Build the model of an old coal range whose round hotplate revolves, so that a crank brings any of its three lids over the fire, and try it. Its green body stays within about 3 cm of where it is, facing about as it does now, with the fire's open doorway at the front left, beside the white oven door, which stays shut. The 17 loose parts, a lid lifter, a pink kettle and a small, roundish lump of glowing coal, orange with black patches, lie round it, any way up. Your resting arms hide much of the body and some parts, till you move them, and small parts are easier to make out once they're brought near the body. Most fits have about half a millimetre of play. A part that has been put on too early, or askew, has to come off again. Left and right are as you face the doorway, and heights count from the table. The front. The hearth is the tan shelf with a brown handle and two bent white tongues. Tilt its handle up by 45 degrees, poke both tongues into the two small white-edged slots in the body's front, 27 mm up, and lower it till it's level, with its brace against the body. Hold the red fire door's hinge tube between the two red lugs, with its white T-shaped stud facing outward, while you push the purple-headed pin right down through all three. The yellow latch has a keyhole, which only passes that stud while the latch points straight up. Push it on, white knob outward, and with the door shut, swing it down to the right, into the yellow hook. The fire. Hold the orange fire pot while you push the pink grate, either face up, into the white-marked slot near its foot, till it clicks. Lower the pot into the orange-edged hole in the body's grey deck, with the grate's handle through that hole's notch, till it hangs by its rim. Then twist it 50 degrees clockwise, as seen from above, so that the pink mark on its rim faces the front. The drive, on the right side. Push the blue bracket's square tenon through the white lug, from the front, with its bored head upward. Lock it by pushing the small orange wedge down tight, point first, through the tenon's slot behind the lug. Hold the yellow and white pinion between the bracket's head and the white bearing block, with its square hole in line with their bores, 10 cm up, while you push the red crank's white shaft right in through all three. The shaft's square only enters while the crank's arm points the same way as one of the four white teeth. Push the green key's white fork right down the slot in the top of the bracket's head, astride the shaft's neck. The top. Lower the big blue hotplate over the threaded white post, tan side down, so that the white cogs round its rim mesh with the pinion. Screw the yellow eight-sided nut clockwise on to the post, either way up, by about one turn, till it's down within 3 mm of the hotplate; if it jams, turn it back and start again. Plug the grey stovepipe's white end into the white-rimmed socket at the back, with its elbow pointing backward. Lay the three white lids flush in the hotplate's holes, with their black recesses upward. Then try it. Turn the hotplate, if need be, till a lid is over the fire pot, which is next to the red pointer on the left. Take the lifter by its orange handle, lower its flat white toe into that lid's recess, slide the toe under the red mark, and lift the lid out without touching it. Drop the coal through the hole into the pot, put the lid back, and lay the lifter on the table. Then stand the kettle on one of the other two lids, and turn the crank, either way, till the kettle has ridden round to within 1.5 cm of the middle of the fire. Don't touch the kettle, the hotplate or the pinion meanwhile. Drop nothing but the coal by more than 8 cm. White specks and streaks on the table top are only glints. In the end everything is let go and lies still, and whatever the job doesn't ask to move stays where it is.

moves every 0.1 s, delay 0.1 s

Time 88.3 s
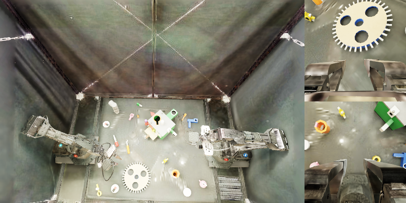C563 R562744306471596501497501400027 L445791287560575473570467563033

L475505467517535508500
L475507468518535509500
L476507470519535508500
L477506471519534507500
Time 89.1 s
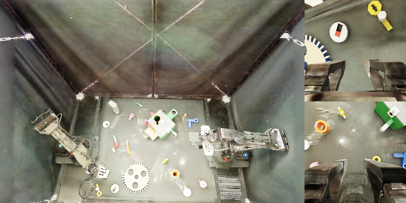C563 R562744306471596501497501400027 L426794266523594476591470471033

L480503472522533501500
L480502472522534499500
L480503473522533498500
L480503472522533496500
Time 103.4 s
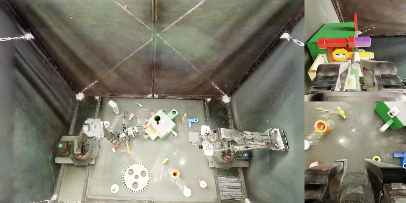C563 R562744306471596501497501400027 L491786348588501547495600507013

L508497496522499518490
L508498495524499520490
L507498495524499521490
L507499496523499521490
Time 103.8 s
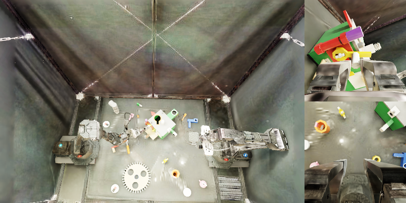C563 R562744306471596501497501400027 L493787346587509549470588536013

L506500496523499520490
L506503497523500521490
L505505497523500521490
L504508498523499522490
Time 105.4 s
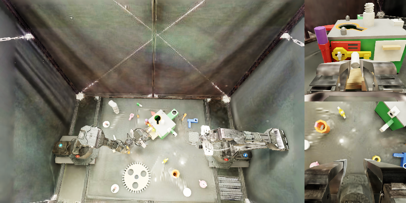C563 R562744306471596501497501400027 L495794344572523565434496575013

L500502500
L500502500
L500502500
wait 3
L500501500
hold
L500500500500500500515
L500500500500500500515
L500500500501500500511
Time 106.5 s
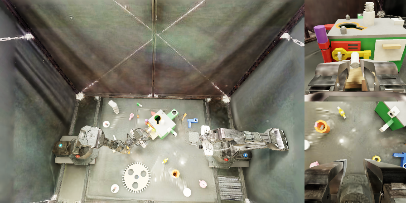C563 R562744306471596501497501400027 L495795344572524565433496574021

L501497500
L501496500
L502496499
L502497499
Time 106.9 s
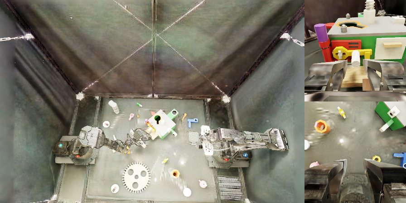C563 R562744306471596501497501400027 L495795344571524566433495574027

L501497500
L501498499
L501498499
hold
L497497497
L493495495
L487493489
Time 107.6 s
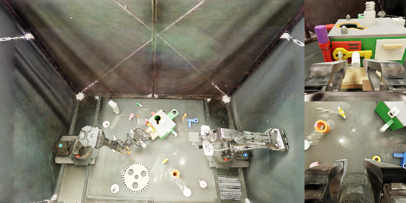C563 R562744306471596501497501400027 L495794344572523566433496574027

L481493484
L479495481
L479496481
L485499489
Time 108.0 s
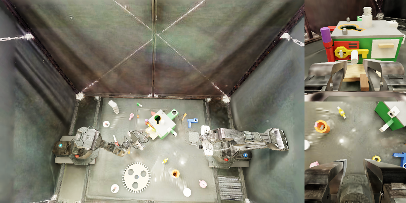C563 R562744306471596501497501400027 L490792339572522566433496574027

L490501496
L494502500
L494501501
L495502501
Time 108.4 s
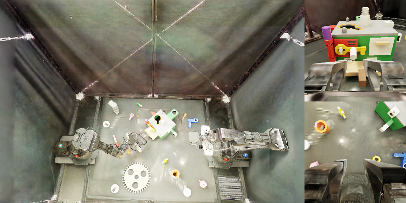C563 R562744306471596501497501400027 L489792336572522566433496574027

L495502500
L496502499
L498500500
hold
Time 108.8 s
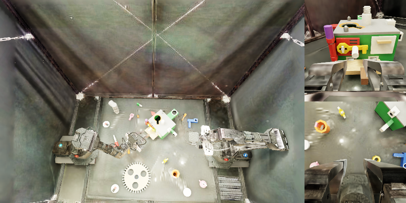C563 R562744306471596501497501400027 L487792337572523566433496574027

hold
hold
hold
R494513491497506496531 L495501504502506508500
R488527482495513492531 L490501508504512515500
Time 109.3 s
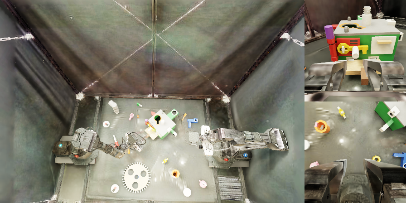C563 R561744306471596501495500400033 L487792336572523565434494575027

R481541471493520488518 L484502515508517523500
R478546466493524487500 L482505519511520527500
R475546463494528488500 L481506518513522528500
R473544463495529490500 L481508517514523528500
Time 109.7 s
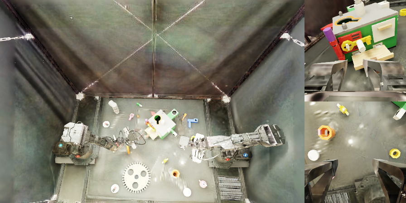C563 R554757296484599499468493406057 L482792341576538552457469585027

R473544463497531491500 L481507517515524527500
R474544463498532491500 L481508516516524527500
R473543462499533493500 L484505517517524526500
R472542462500533495500 L488503518518524524500
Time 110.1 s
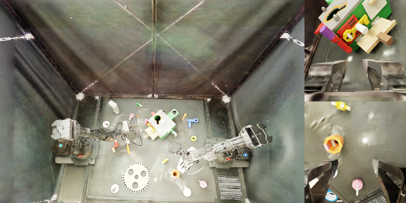C563 R545775283497600499431497427057 L475794347575554539498443582027

R475535467500530497500 L488502518518524524500
R479529472500525499500 L489501518518524524500
R487514484500515500500 L489501518518524524500
R493503492500505501500 L489501518518524524500
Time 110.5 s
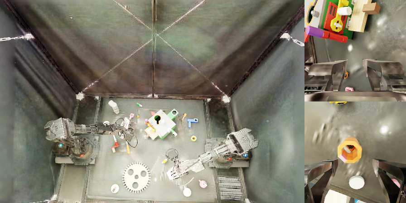C563 R538788272502600500410502457057 L469796351566568531541432561027

R496496498 L489502518517524524500
R497495499 L489504518517524524500
R497495499 L489506518516524525500
R497495499 L488508517515525526500
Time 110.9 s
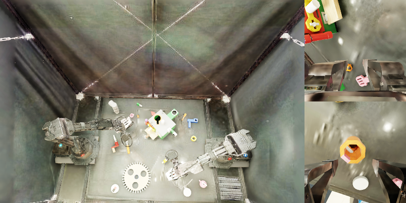C563 R537789271502600500409502459057 L464798356553580528576440527027

R498495500 L488508517515525527500
R499496499 L488506518514524527500
R499496500 L489504518514524527500
R499497500 L489504517514524527500
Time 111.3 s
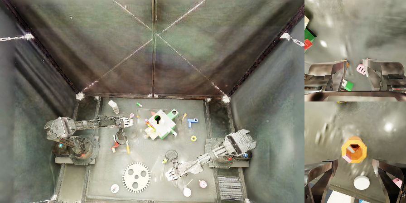C563 R537789271502600500409502459057 L459799361535589531594467489027

R499497500 L491503513512522524500
L492501511510519522500
L497501507506511513500
L501501505502504506500
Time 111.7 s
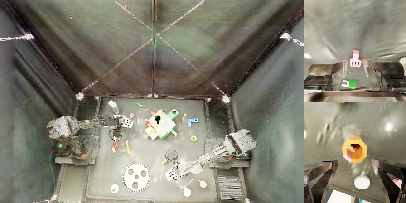C563 R537788271501600500409501459057 L454800365518591537593497462027

L504501503
L504501503
L504501502
L504501502
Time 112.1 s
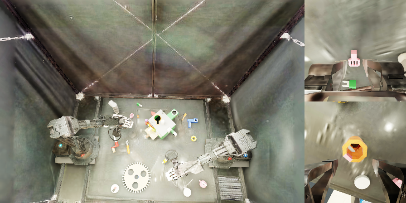C563 R537788271501600500409501459057 L454800365516591538592500460027

L503501502
L502501501
hold
hold
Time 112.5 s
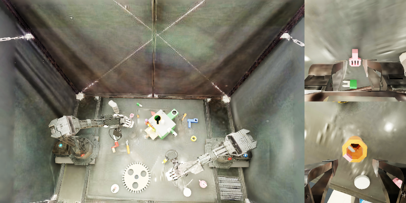C563 R537788271501600500409501459057 L455800366516591538592500460027

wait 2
R501510501 L501508503
R504521502501500498500 L503515506
R505529502 L504521509
R506535503501501497500 L504523512
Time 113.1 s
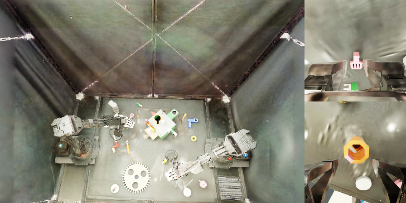C563 R536790271500600500409499459057 L456803366516591537591501459027

R504527502 L502517512
R502519501500501499500 L500511509
R503513501 L498505506
R504510502 L499502503
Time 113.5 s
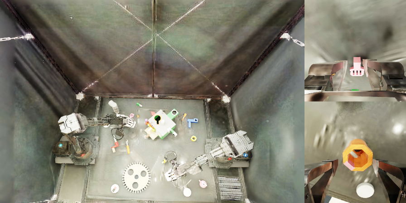C563 R535796270499600499409498459057 L457809369516592537591501459027

R506510503 L498500503
R506510503501500497500 L498499503
R506509503501500497500 L498500503
R506509503501501497500 L498500502
R505508503 L499500502
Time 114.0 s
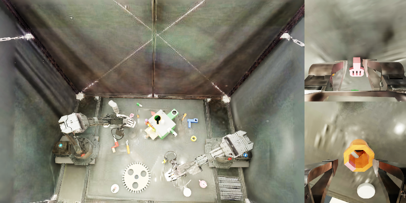C563 R535796270498600499409498459057 L457810369516591537591501459027

R505507503
R505507503
R505507502
R505507502
R505507502
R505507503
R505507502
R505507502
R505507503
R505507503 L499500500501500500474
R505507503 L499499500501500500474
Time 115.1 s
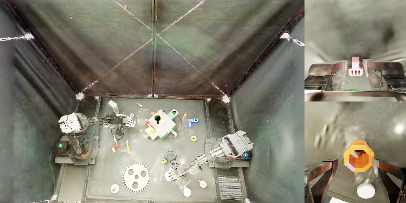C563 R535796270498600499409498459057 L457809370516591538592501460020

R505507503 L499500499500501501487
R505507503 L500500499500501500490
R505507502 L499500499500500500490
R505507502 L500500499500500500490
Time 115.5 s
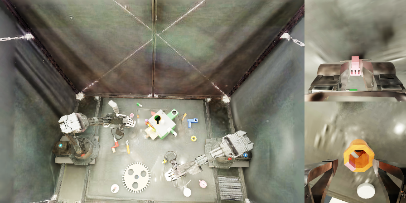C563 R535796270498600499409498459057 L457809370516591538591501460012

R505507503
R505507502
R505507502
R505507503
R505507502
R505507502
R505507502
R505507503
R505507503
R505507502
R505507503
R505507503
R505507502
R505507503
R505507503
R503501502501500499500
R501494501
R501480501
R500467500
R499459500
